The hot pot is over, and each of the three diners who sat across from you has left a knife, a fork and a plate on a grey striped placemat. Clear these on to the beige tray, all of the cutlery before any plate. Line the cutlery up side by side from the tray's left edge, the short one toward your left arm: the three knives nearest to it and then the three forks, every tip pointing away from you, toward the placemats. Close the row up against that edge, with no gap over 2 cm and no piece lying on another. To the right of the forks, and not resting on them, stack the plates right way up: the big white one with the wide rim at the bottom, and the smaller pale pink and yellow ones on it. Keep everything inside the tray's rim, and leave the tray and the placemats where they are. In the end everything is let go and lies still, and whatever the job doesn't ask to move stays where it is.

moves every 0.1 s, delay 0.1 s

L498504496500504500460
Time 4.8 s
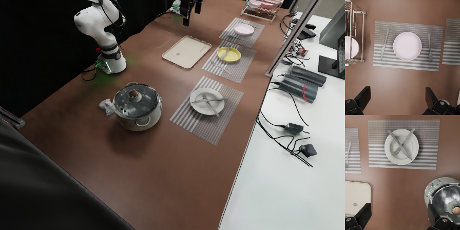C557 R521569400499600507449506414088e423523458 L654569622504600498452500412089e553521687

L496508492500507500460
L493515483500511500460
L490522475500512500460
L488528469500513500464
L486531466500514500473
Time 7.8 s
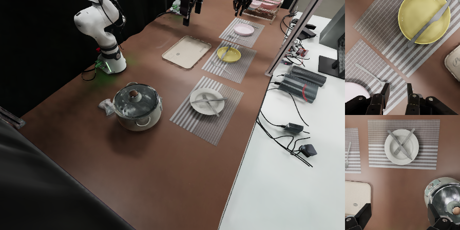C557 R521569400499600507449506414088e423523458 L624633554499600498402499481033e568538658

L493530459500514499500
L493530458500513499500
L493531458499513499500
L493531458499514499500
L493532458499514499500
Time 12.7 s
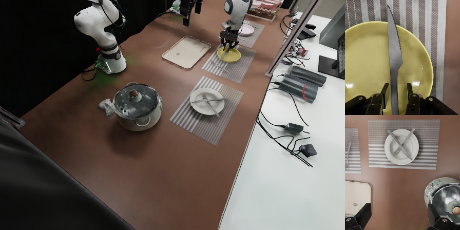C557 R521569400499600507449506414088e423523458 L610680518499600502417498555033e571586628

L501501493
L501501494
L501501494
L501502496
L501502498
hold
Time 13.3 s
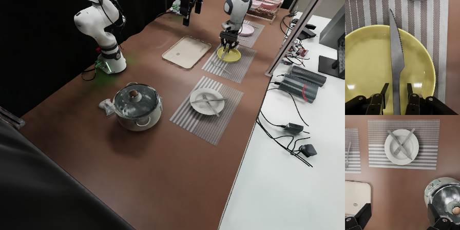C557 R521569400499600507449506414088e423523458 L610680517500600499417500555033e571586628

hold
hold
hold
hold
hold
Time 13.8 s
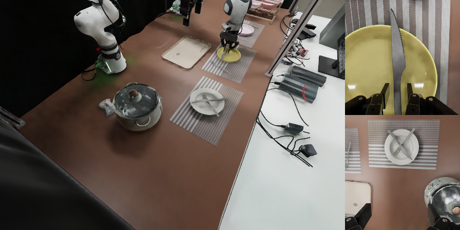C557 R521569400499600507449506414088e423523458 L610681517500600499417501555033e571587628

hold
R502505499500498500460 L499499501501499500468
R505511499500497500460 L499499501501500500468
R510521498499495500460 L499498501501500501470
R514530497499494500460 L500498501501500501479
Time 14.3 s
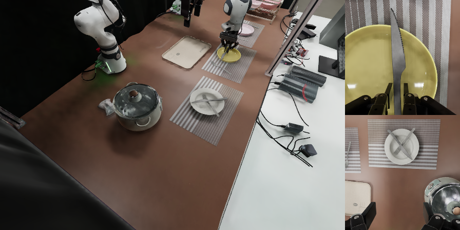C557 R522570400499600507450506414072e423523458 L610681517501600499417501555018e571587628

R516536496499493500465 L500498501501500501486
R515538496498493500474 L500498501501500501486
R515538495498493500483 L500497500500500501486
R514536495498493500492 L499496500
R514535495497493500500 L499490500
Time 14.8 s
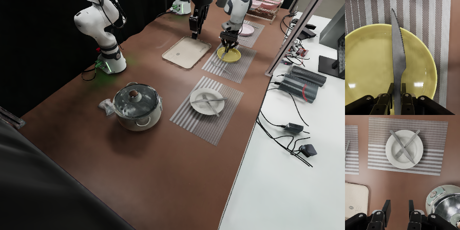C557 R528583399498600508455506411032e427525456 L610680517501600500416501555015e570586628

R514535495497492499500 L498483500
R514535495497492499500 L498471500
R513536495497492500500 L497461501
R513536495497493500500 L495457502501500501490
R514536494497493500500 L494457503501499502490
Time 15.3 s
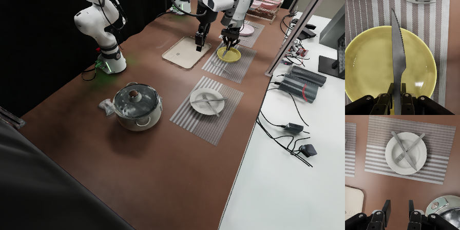C557 R534596398498600507461506408032e431527453 L612674516502600499416502555015e570584628

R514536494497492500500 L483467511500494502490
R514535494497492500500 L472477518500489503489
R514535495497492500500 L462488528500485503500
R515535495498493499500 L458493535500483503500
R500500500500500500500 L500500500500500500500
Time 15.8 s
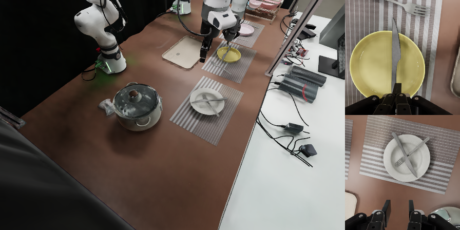C557 R539610397498600506467505406032e435530451 L606663517503600500411503545001e569575630

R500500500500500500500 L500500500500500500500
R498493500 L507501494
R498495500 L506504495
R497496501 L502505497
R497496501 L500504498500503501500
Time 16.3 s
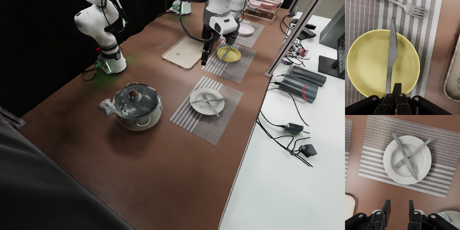C557 R541612396498600506468505406032e437531450 L605663518503600500409503541001e568571631

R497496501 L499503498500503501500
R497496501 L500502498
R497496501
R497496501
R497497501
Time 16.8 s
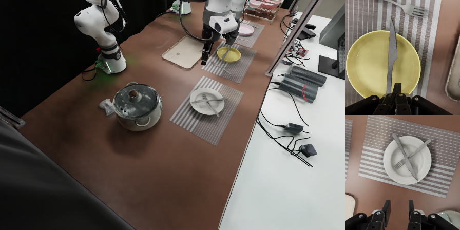C557 R541611396498600506468505405032e436531450 L605663518503600500410503543001e568572631

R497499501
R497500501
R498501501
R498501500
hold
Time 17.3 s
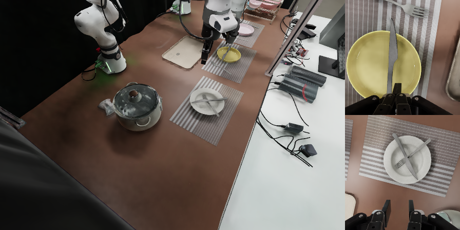C557 R540611397498600506468505405032e436530450 L605663518503600500410503543001e568572631

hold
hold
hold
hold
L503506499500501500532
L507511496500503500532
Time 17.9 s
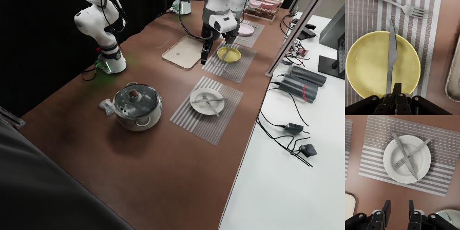C557 R540611396498600506468505406032e436530450 L605663518502600500410502543002e569573631

L511517493500503501530
L513520491500504501521
L514522489500504501512
L514522487499504501500
L511522487499504500500
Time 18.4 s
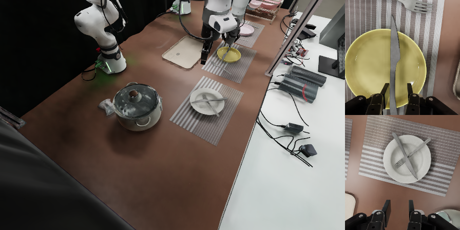C557 R540611397498600506468505406032e436530450 L608669517501600501412501547033e569580629

L509521488499504500500
L507519491499503500500
L505517492499503501500
L504514494499503501500
L505512495498504501500e496528497
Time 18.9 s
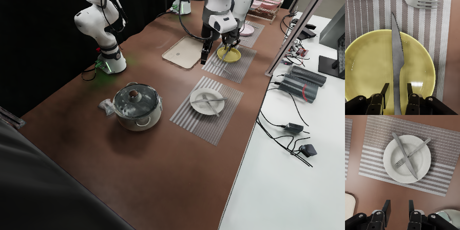C557 R540611397498600506468505406032e436530450 L610676515499600501414499552032e568593626

L505511496e497521498
L505511497
L504510497
L506510497
L506508497e498514499
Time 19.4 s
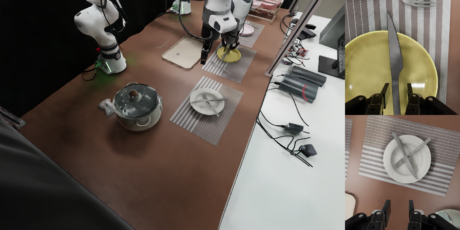C557 R540611397498600506468505406032e436530450 L610680514498600501416498554032e567599625

L506505497
L507503498
L508502500
L509501501
L509501501e500505500
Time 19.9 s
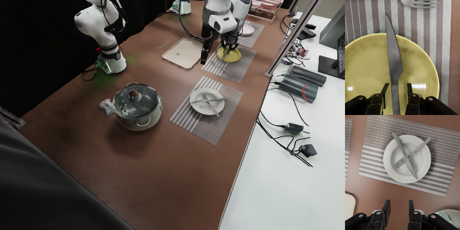C557 R540611397498600506468505406032e436530450 L609681513498600500417498555032e566601625

L507501500e499505500
L503502500
L500502500
L498501499
L497499499
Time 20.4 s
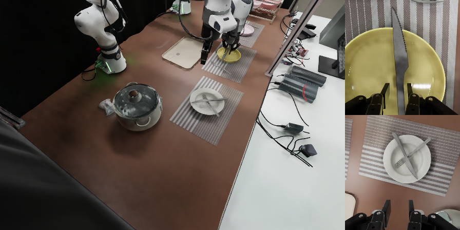C557 R540611397498600506468505406032e436530450 L612682514498600499416499554032e567602625

L498498499
L499498499
hold
hold
hold
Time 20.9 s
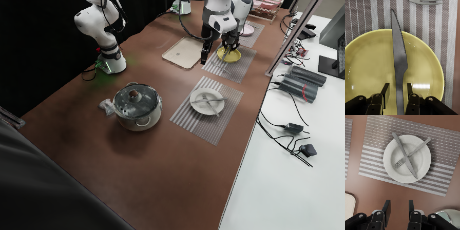C557 R540611397498600506467505406032e436530450 L611681514499600499416499554032e567603625

hold
hold
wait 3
L500499502501499499500
L499498503
L499496503501498499500
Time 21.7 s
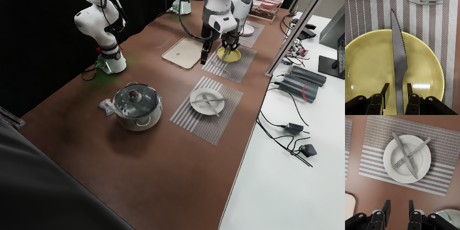C557 R540611397498600506467505406032e436530450 L611682514499600499416499554032e566603625

L498495504501498499500
L497495504
L499495504
L500495504
L501496503
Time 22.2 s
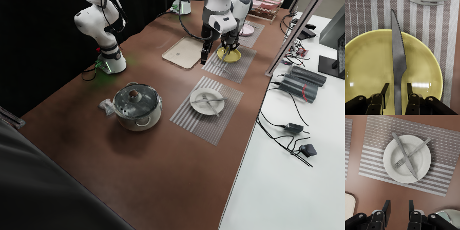C557 R540611397498600506467505406032e436530450 L611681514500600501415500552032e567600625

L500497503
L500497502
L497500504
L492506507502501501500
L486514507503502502500
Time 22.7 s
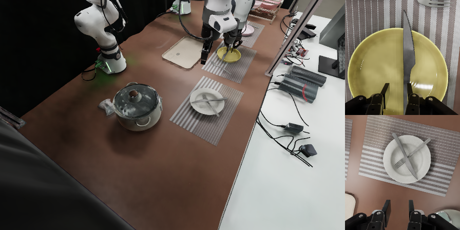C557 R540611396498600506467505406032e436530450 L615677513502600497414503550032e569597626

L483518506504502502500e500498500
L486516505503502501500
L491511502e498503499
L495504500
hold
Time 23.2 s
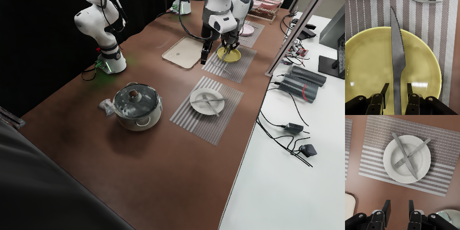C557 R540611396498600506467505406032e436530450 L610681515500600501415500552032e570595627

L502497498
L502497499
L502498499
hold
hold
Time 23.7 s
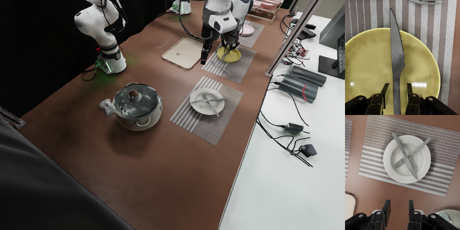C557 R540611396498600506467505406032e436530450 L610680515501600500415500552032e570595627

hold
hold
hold
hold
L500502500
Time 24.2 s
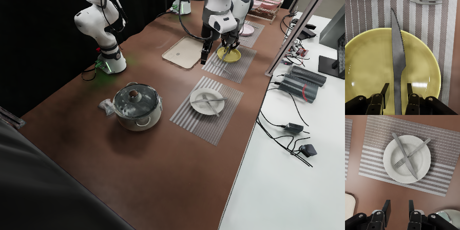C557 R540611396498600506467505406032e436530450 L611680515501600500415501552032e570595627

L499502500
R502505500500499500500 L499502500500500501468
R505511499500498500500 L500502500500500501468
R507515499500497500500 L500502500500500500471
R509518498500496500500 L500501500500500500480
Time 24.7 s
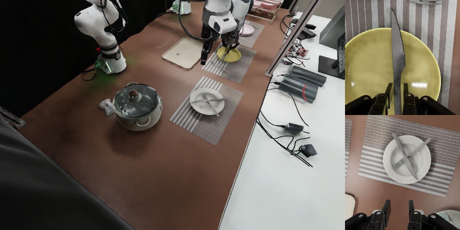C557 R540612396498600506467505406032e436531450 L611680515500600500415500552018e570595627

R511520498499495500500 L500501500500500500486
R512521497499494500500 L500501500500500500487
R511521496499493500500 L500499500500500500487
R511521495499493501500 L500497500
R511521494499493501500 L499490500
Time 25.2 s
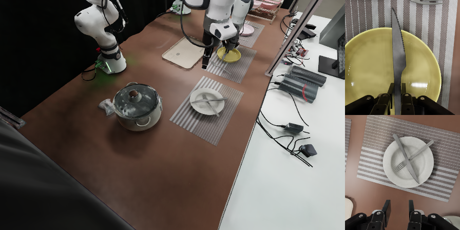C557 R543619397499600506470505405032e438532449 L611680515500600500414500552014e570595627

R511521494499493501500 L499483500
R512520493498492501500 L500471500
R512520493498492501500 L501460501
R512519492498492501500 L501450502
R513519492498492501500 L500444503
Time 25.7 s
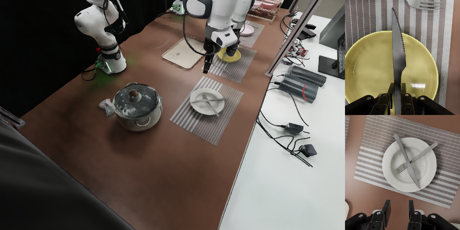C557 R545626397498600506473505404032e441534448 L611673514500600499414500551014e570592627

R513519492498492500500 L492452509501497500490
R514519491498492500500 L485464515501492500490
R514519491498492501500 L475477525502488500490
R514519492497492501500 L468486533502486500490
R515519492497492501500 L464491539502484500490
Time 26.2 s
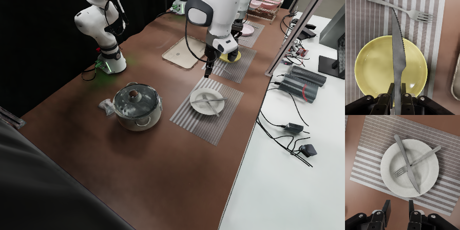C557 R547631396499600505477505403032e443537446 L608661514500600499410501544014e571582629

R515519492498492501500 L463494545502484500490
R515519492498492501500 L463495550502483500490
R515520491498492500500 L463495552501482500490
R515520491498492500500 L464495553501482500490
R515520491498492500500 L465495553501481500490
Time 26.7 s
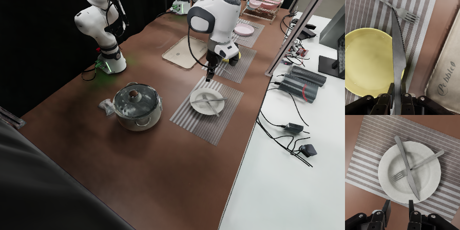C557 R550638395499600504481504402032e446539445 L594660522501600500403501526014e573564637

R515520491498492501500 L466495553501481500490
R515520491498492501500 L466496552500481500490
R516520492498492501500 L467496551500481500490
R516520492498492500500 L468496551500480500490
R515520492498492500500 L470497551500480500490
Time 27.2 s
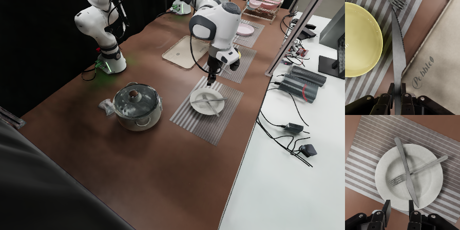C557 R553644395499600503486503401032e449543443 L580660534501600501400501506014e570551645

R515520491498492500500 L471497550499480500490
R514520491498493501500 L471499549499480500490
R515520491498493501500 L472500549499480500490
R515521492498492501500 L473502548499479500490
R515521492498492500500 L474504546498479500490
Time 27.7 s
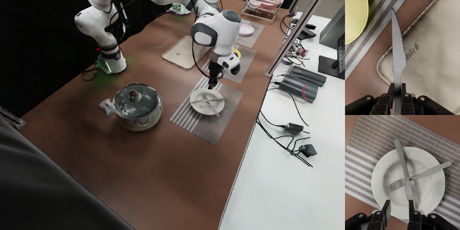C557 R555651394499600503490502401032e452546442 L567661545500600502401501485014e564541651

R515521492499492500500 L476509544498479499490
R514521492499492500500 L477513542498479499490
R514521492498492500500 L483516536499479499490
R514522492498492500500 L489518530499479499490
R514522492498492501500 L498518522498479499490
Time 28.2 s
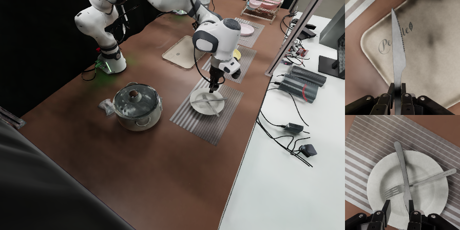C557 R558657393499600502495502400032e455550440 L555668556500600502407501464014e560537654

R514522492498493501500 L504517516498479499490
R513521492498493500500 L508514512498479499490
R513519492499492500500 L509512508498479499490
R511517493499492500500 L508511506498479499490
R510515493498492500500 L506511505498479500490
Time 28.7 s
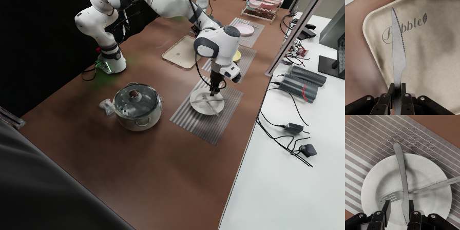C557 R560664393499600501499501400032e458554439 L554674559500600503417502445014e559537653

R510514493498493500500 L506511505498479500490
R509514494498493500500 L506510505498479500490e490498498
R508514494499492500500 L506510505498479500490e490498498
R508514494499492500500 L505509505498479500490
R507511494499493501500 L505505504498484500490
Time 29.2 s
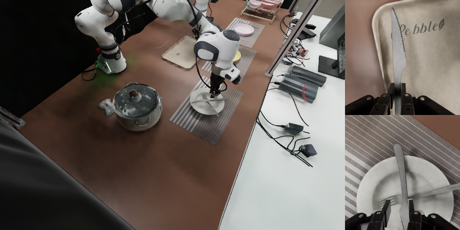C557 R561668393500600501504501400032e459557439 L554679559501600503432503427014e558539650

R507509494499494501500 L505502504498489501490
R507506494499495500500 L506500504497492501490
R506505494499496500500 L507499504497493501490
R506504494499496500500 L507499504498494501490
R505505495499496501500 L506499505498495501490
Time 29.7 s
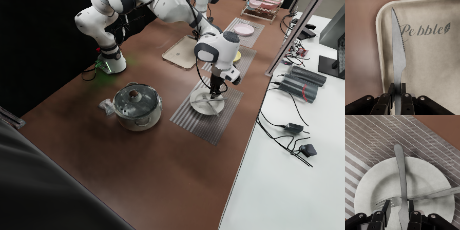C557 R561669392500600500505501400032e459558438 L554679559501600502436502423014e557539650

R505505495499497501500 L505498506498496500490
R503504497 L503497505
R501502498 L502495505
L500494503
R497498500 L500495502
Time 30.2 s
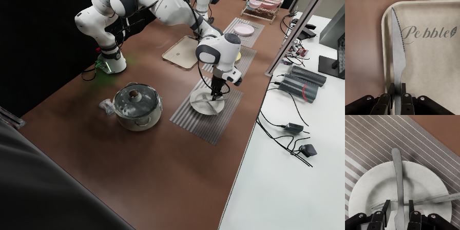C557 R563670391500600499508499400032e461560438 L555680560500600501440500420014e557538650

R497497501 L500497501
R497498501
R497499502
R498499502 L500502500
R498499501 L500502499
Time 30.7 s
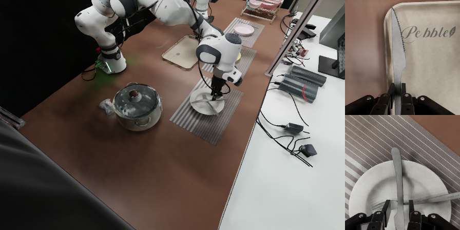C557 R563670391499600499508500400032e461561437 L555679561501600500440501420014e556537651

R498499501 L500502499
R498499501 L500502499
R498499501 L500502499
R498499501 L500502499
R498499501 L500502499
R498499501 L500502499
R498499501 L500502499
R498499501 L500502499
R498503501 L499504499
R498506501 L498505499
R499509501 L498507499
R501510500 L497507499
R502511499 L497508499
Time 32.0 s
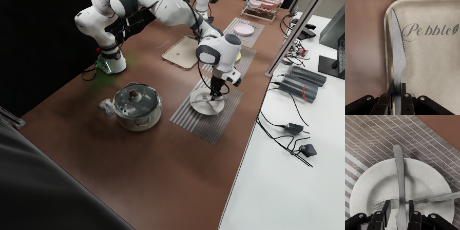C557 R562671392498600500508500400032e461560437 L555680561500600501440501420014e556538651

R504513498499500498500 L498508499
R505511498 L499506498
R507513497 L500506498
R508514496 L501506498
R508513496 L501505498
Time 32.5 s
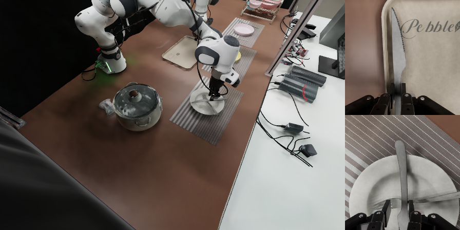C557 R561673393497600500509501400032e461561437 L554683562499600502440501420014e556539649

R509514496 L501506498
R509515496 L502507498
R509514495 L502506498
R509512495 L502504498
R509509495 L502502497
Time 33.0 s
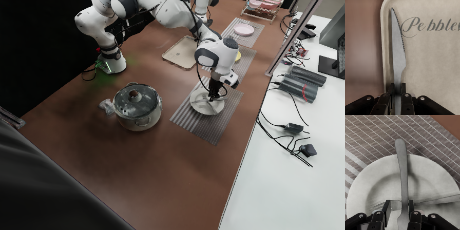C557 R561676393497600501509501400032e461562437 L554685562498600502441500420014e557540649

R509508495 L503501497
R509507495499500497500 L503501497
R507507495 L503501497
R505505496 L502501498
R504502497
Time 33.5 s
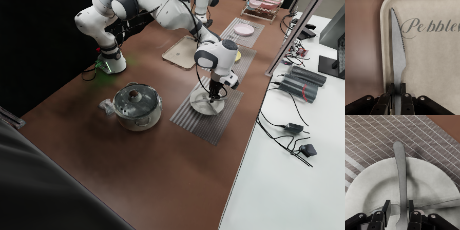C557 R562678392499600500509500400032e462563437 L554685562500600501440501420014e557540648

R503500497
R503498498
R502499499
hold
hold
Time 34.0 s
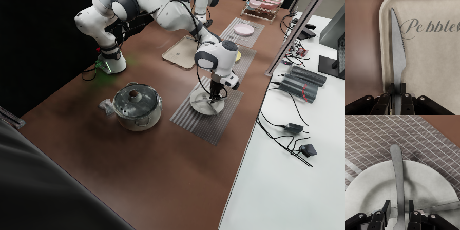C557 R563678391500600500509499400032e462563436 L554685561500600501440501420014e557540648

hold
hold
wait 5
R499499501500500501468 L500500500501500500514
R499499501500500501468
R499499500500500501471 L500499500
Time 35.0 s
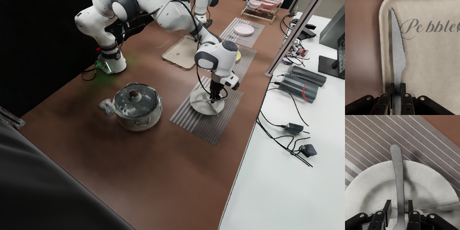C557 R563678392500600500509500400020e462564436 L554685561500600500440500420021e557540648

R499499500500500500480 L501500501501500500496
R499499499500500500486 L501498502501500500490
R499499499500500500486 L500495502501500500492
R499497499500500500486 L498489501
R500495500 L498483501
